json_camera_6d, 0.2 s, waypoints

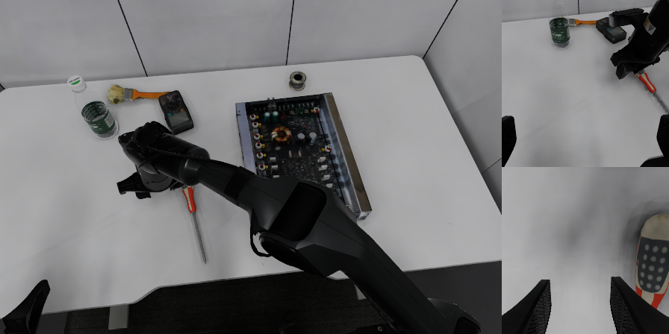R -196 44 712, -19 35 92, 91 -28 30, 41. L -318 155 418, 5 -49 87, 100 6 -3, 99. Camera 700, 0 -49 -87
{"right": {"position": [-0.196, 0.044, 0.712], "rotation": [-0.360, -0.895, 0.264, 0.913, -0.279, 0.299], "gripper": 0.041}, "left": {"position": [-0.318, 0.155, 0.418], "rotation": [0.043, -0.872, -0.488, 0.998, 0.064, -0.026], "gripper": 0.099}}

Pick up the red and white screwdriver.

{"right": {"position": [-0.176, 0.040, 0.717], "rotation": [-0.329, -0.904, 0.274, 0.931, -0.263, 0.252], "gripper": 0.048}, "left": {"position": [-0.318, 0.155, 0.418], "rotation": [0.043, -0.872, -0.488, 0.998, 0.064, -0.027], "gripper": 0.099}}
